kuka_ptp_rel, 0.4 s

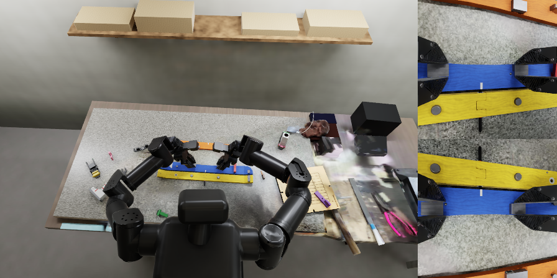R joints 107 -142 -93 -90 -29 40 49, 487 -67 34, 0 42 -91, 100 -3 -1, 20. L joints -49 33 -55 -90 -7 39 -73, 491 85 35, -2 -43 -90, -100 3 0, 20. Camera -151 -37 1344, 53 2 -85, 5 -100 0

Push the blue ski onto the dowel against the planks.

R: PTP_REL {A1 0.13, A2 0.36, A3 -0.03, A4 -0.85, A5 -0.16, A6 0.37, A7 -0.39}
R: GRIP(0.0)
L: PTP_REL {A1 0.41, A2 0.42, A3 0.09, A4 -1.01, A5 0.02, A6 0.47, A7 0.11}
L: GRIP(0.0)
